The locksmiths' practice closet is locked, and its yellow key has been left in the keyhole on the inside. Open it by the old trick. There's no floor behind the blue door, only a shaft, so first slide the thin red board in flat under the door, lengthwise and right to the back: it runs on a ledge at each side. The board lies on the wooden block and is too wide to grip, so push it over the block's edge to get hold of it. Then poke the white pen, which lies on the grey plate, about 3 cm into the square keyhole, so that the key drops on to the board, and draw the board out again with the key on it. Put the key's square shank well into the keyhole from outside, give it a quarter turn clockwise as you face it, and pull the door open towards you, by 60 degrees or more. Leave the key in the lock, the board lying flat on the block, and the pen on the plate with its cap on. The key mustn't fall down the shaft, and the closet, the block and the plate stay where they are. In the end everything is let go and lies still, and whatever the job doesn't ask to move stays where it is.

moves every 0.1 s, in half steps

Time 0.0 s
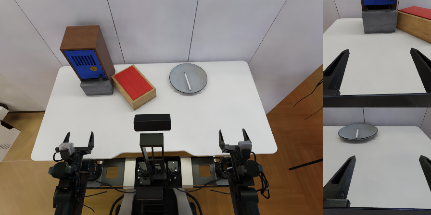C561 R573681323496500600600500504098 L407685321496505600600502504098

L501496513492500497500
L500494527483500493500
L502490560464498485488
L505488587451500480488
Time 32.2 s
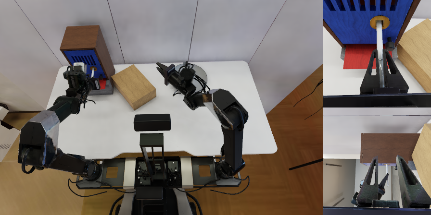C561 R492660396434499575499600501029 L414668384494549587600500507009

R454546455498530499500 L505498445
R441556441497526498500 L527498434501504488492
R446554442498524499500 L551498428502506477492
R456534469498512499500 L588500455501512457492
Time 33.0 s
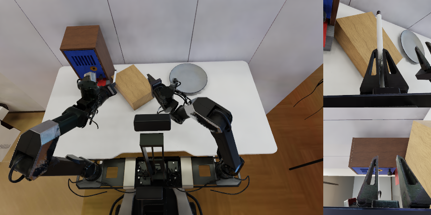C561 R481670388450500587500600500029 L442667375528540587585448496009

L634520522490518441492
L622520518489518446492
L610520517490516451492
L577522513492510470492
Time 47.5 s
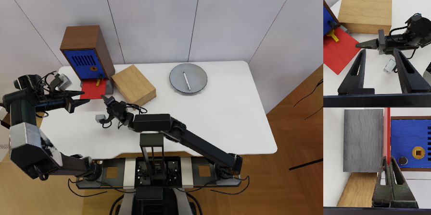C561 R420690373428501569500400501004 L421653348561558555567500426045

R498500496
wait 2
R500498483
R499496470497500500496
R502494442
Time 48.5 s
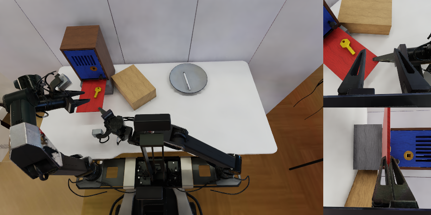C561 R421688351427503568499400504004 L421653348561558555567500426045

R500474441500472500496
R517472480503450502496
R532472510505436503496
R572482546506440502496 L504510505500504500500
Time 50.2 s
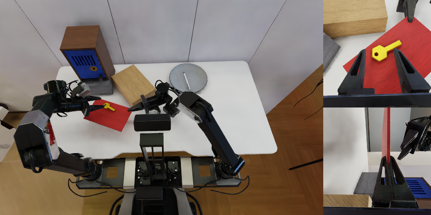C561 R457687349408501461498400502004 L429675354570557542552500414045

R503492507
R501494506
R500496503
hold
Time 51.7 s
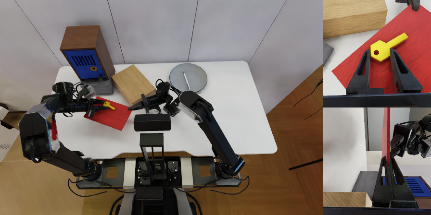C561 R458687350408500462499400501004 L431684356573558537546499411031

L500502500500500500469
L500500500500500500471
L500500500500500500471
L500500500500500500471
L500494500500494500490
L500486500500490500490
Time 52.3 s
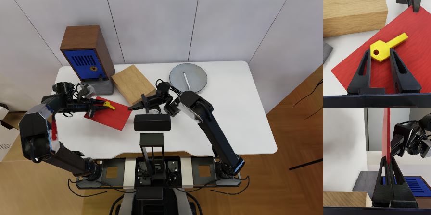C561 R458687350408500462499400501004 L432684356572558538548497412030

L500486500502468501490
L501486498503446502490
L505486489508438506490
L506484487509434504490
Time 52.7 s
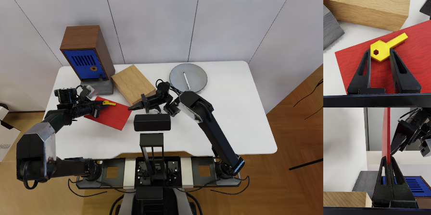C561 R458686350408500462499400501004 L430684358549561562580496441030

L511486488510440503490
L514488488509450501490
L515498489506474502490
L515506493504492501490
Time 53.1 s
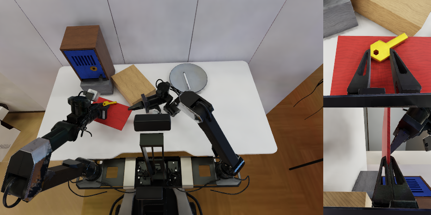C561 R458686350408500462499400501004 L431684356526559576595499468030

L504506498503496500517
L501502498500500500517
L501500498500500500514
hold
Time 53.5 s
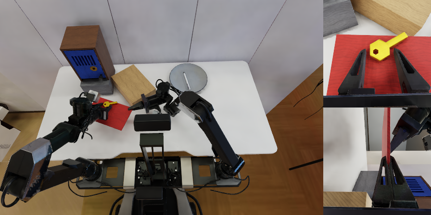C561 R458687350408500462499400502004 L432685356526559577595499469045

hold
hold
hold
L500484500
L500472500500504500500
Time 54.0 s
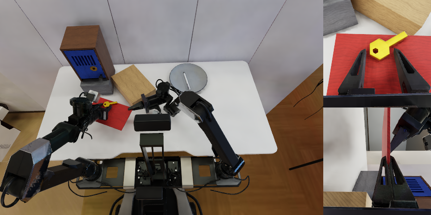C561 R458687350408500462499400502004 L432684356526560576595499468045

L499462502503530500500
L496464502504554498500
L481468509500558497500
L477476511497562498500
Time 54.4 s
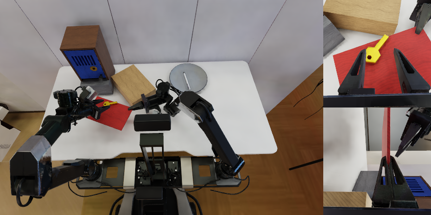C561 R458687350408500462499400501004 L434676353552557563577501436045

L477488515494562498500
L480496518492564497500
L484502518490562497500
L483508520486556495500
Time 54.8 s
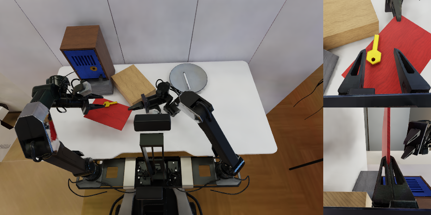C561 R458687350408500462499400501004 L432672353575558532536504407045

L491524520486532495500
L496540519488510496500
L500528507496504499500
L500510503
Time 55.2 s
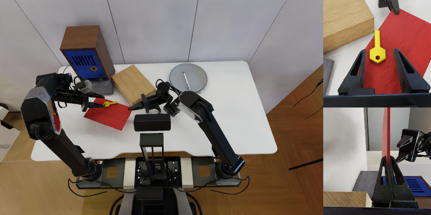C561 R458687350408500462499400501004 L431677355580558516521498402045

hold
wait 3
L500512503
L504520505
L508530503
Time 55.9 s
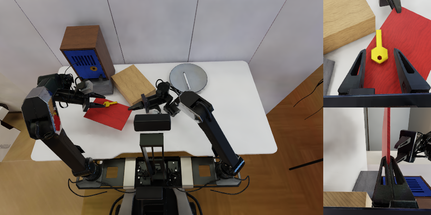C561 R458687350408500462499400501004 L431679356580558517521500402045

L508534503
L507528500
L506522499
L503512500501500498460
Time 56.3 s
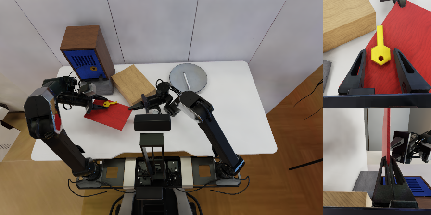C561 R458687350408500462499400501004 L432683357580558517521500402045

L503504500501500498460
L500500500500500500469
L500500500500500500471
L500498500498500499471
L500498500498500499471
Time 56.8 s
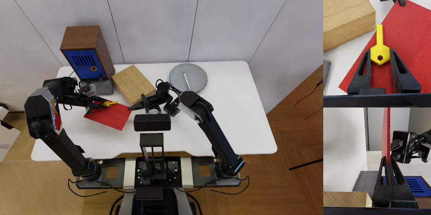C561 R458687350408500462499400502004 L433684357580558516520499402030

hold
hold
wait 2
L500486500
L500472500
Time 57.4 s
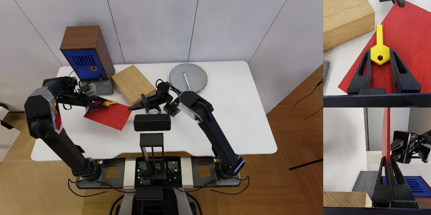C561 R458686350408500462499400501004 L433683357580558516520498402030

R508496513500506500496 L491454513500482503490
R517494524500512500496 L483442524501464506490
R541488556498528496496 L474442530506448509490
R561486583495540494496 L467448533506436512490
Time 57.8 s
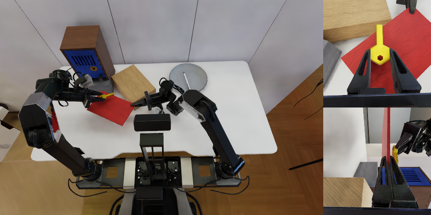C561 R461685355405501470499400502004 L430676362573561531543493410030

R585484597495548494496 L466460530506430512490
R596484600496552492496 L471464531509428511490
R598494589494552491496 L476466527511430508490
R595498577491548491496 L478466524512430504490
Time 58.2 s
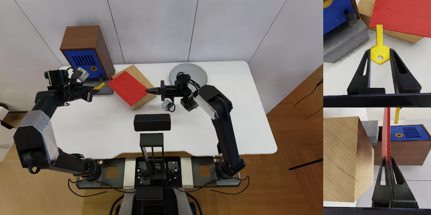C561 R480682376400506508495400507004 L421671371537565566588498453030

R559520544495528494496 L478470524512430501490
R526534519498510496496 L478474524512430501490
R506528502 L482480532513440499490
R502518501 L488486541513450499490
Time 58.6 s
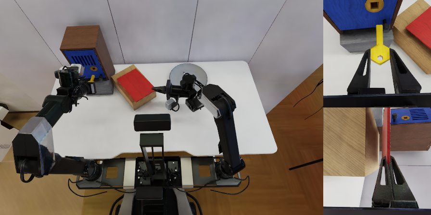C561 R485686379402508516493401509004 L414666377499560580600499501030

R500506500 L496494541507474500490
L505504541
L501502526
L499500512
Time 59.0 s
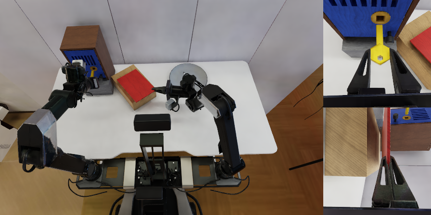C561 R485686379402508516493401509004 L414667382494559581600499508030

L499498504
L499494502
L499496502
L499496502
L499496502
hold
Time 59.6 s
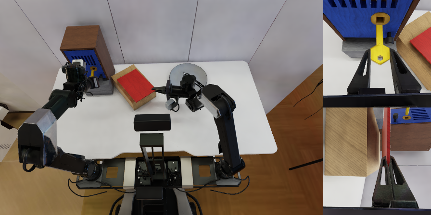C561 R485686379402508516493401509004 L414666383494558581600499508030

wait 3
R502506501 L499500504
R500514503500498500496 L501502508500502503490
R500516503502496501496 L502502514
R502518504 L503504517
R502512504500498500540 L502504518
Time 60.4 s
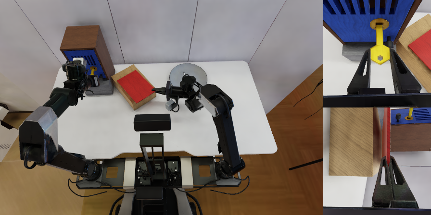C561 R485689380402508515493401509009 L415666385494558582600500507030

R502504501500498500540 L500506517
R502500501500498500540 L500506514
R503500502500500500526 L499504512
R503500502500500500513 L500502507
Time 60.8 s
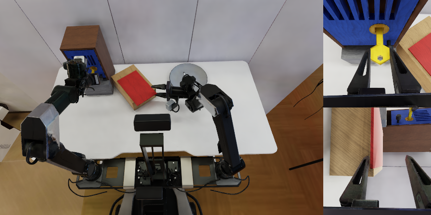C561 R485689380401508515493401508058 L415666388494558581600500507030

L499502504
hold
hold
R508504496
R516508492
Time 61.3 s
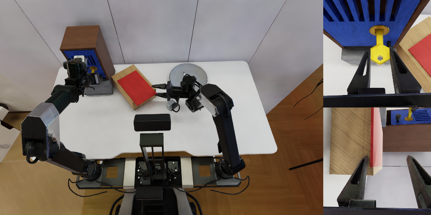C561 R486689380401508514494401508060 L414666388494558581600500507030

R534504480
R550498471
R543492477
R530494485
